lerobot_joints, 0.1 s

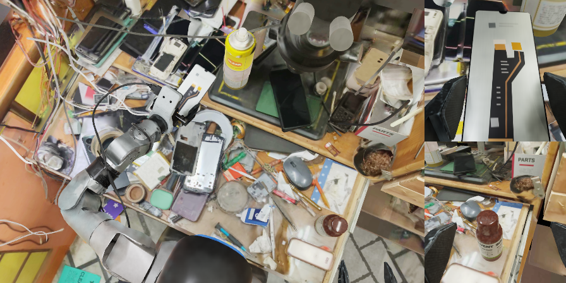R joints 17 -15 -72 -38 20 47 83, 163 -288 135, 90 35 -26, 35 -93 -5, 82. L joints -17 63 -10 -12 -65 31 9, 369 220 60, 88 -19 -45, -20 -98 2, 66. Camera 95 25 914, 23 10 -97, 41 -91 0
{"right_j1.pos": 16.9, "right_j2.pos": -14.7, "right_j3.pos": -72.0, "right_j4.pos": -38.4, "right_j5.pos": 20.4, "right_j6.pos": 46.6, "right_j7.pos": 82.7, "right_grip.pos": 100, "left_j1.pos": -16.8, "left_j2.pos": 62.9, "left_j3.pos": -10.4, "left_j4.pos": -11.9, "left_j5.pos": -65.0, "left_j6.pos": 30.7, "left_j7.pos": 8.8, "left_grip.pos": 80}

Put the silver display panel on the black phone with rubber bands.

{"right_j1.pos": 16.9, "right_j2.pos": -14.7, "right_j3.pos": -72.0, "right_j4.pos": -38.4, "right_j5.pos": 20.4, "right_j6.pos": 46.6, "right_j7.pos": 82.7, "right_grip.pos": 100, "left_j1.pos": -26.9, "left_j2.pos": 61.4, "left_j3.pos": -13.7, "left_j4.pos": -2.0, "left_j5.pos": -63.7, "left_j6.pos": 34.3, "left_j7.pos": 6.1, "left_grip.pos": 58}
